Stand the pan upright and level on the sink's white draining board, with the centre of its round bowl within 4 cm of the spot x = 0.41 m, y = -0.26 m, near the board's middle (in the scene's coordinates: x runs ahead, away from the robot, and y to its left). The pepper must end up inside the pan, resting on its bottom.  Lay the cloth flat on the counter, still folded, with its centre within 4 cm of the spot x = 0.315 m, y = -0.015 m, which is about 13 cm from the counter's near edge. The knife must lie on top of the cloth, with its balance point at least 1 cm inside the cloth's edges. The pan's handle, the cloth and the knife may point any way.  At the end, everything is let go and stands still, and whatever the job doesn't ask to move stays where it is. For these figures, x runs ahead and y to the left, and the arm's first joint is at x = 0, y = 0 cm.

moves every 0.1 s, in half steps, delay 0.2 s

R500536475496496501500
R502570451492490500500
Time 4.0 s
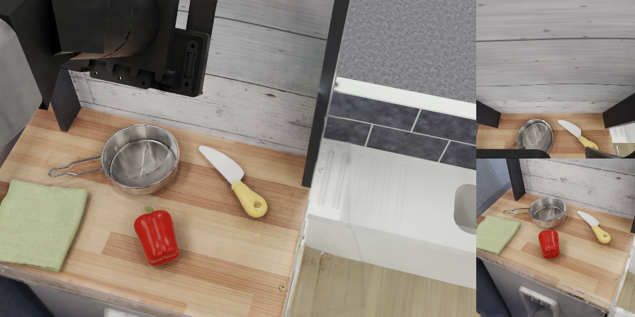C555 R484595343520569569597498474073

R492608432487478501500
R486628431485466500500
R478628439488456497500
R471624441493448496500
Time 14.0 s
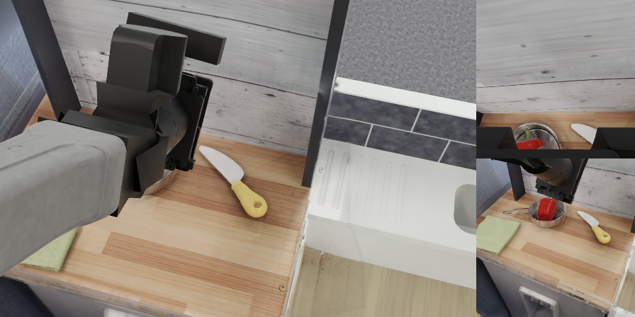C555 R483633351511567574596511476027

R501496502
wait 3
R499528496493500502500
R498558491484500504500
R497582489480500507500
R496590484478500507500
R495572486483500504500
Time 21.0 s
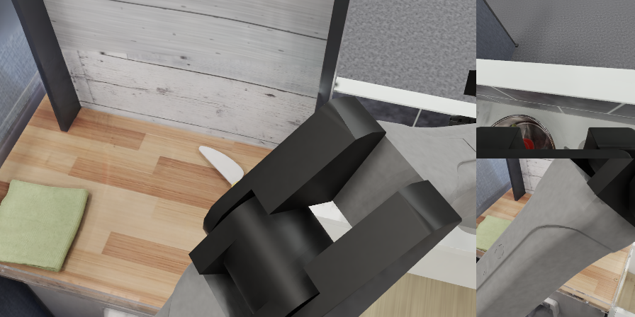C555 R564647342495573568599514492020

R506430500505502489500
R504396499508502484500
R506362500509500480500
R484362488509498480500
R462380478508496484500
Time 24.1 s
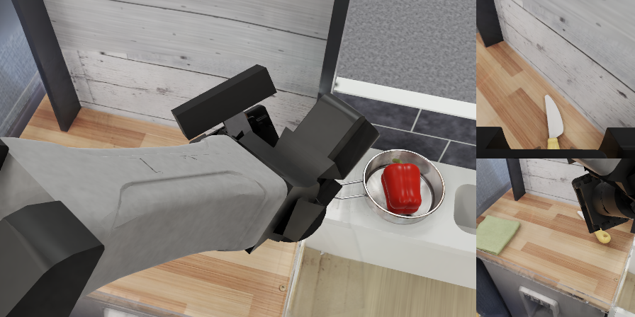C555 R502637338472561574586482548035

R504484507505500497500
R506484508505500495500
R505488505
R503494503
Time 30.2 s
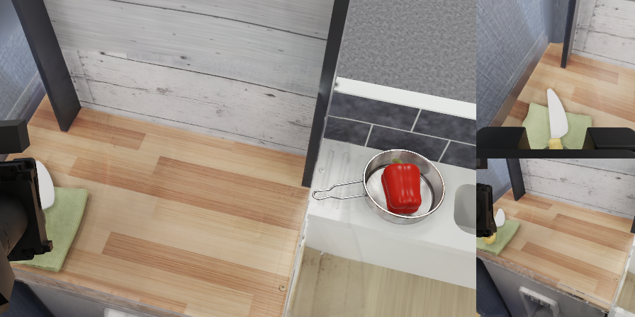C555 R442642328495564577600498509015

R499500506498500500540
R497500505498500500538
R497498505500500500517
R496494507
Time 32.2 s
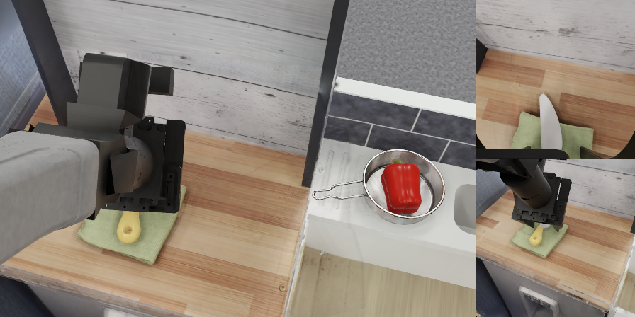C555 R475645337504584555600499494060

R553520484488480499500
R545520484490482498500
R532518485492484498500
R524516485493486496500
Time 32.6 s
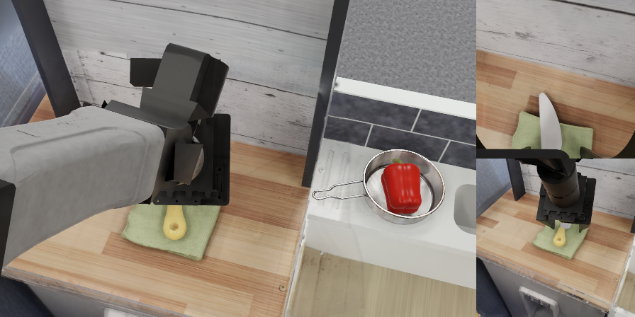C555 R486646338500585553600499501060

R513488489500490494500
R508460494506492491500
R509424496513494489500
R513394505522496487500
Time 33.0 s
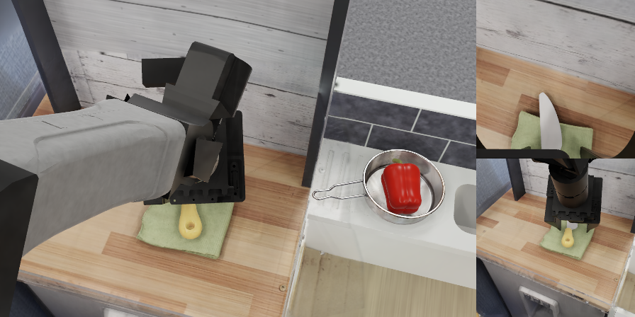C555 R489645338498586552600498506060

R517378498522506487500
R516378483517516490500
R519406464506532493514
R523430456500542498514
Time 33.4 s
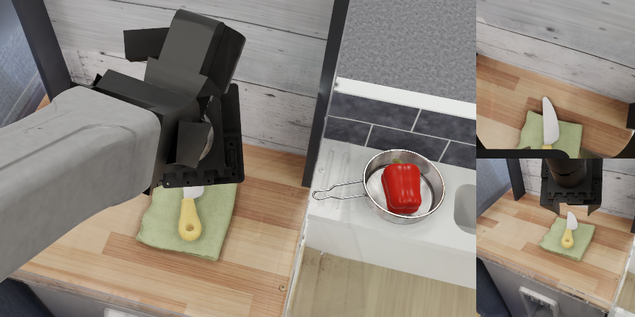C555 R489630337502582558600494506060

R527450449496550501506
R530458448495554503500
R525470451493552502500
R518482451489550503500
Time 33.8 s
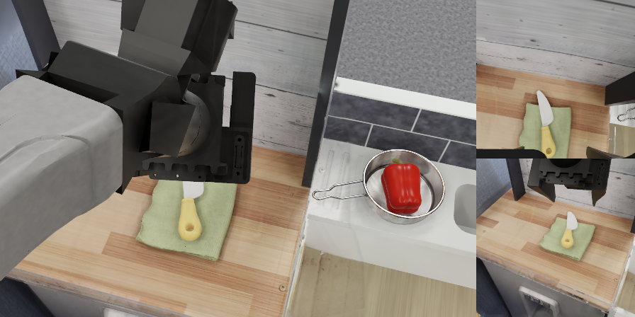C555 R491620330512583555599494488075

R510494453486542505500
R508500459489536503500
R508496475496524501500
R508494485498516500500
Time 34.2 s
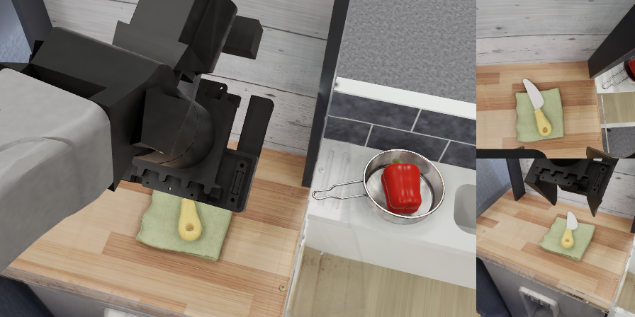C555 R493618323520587544594495468075

R507492489500510498500
R506492493502506499500
R506492493
R506492493
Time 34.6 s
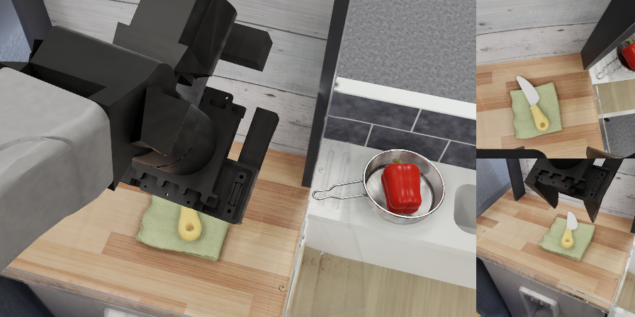C555 R494619321522589541592495461075

R503494495
R503496497
hold
hold
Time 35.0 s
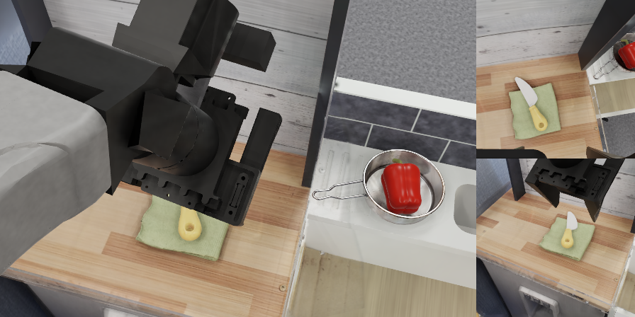C555 R494618320523588541591495460075

hold
hold
hold
hold
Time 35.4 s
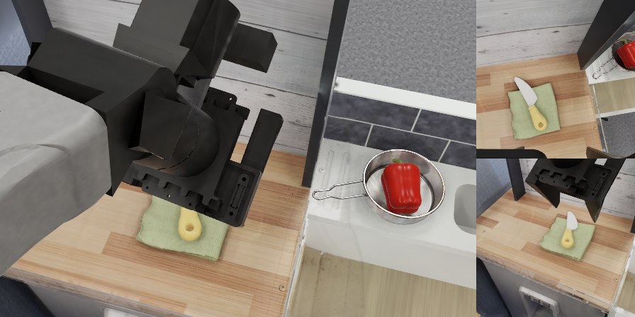C555 R494618320523588541591495459075

hold
hold
hold
hold
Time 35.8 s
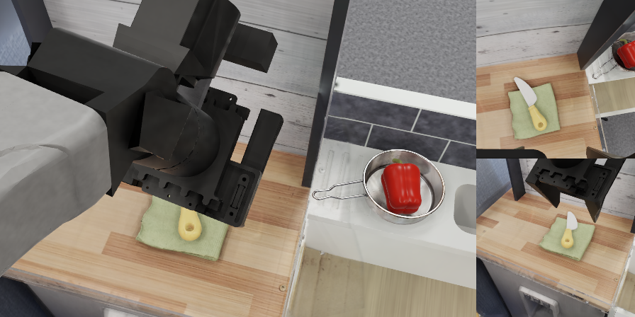C555 R494618320524588541591495459075

hold
hold
hold
hold
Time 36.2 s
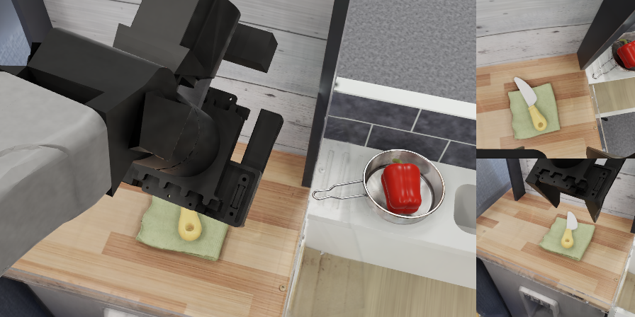C555 R494618320524588541591495459075

done
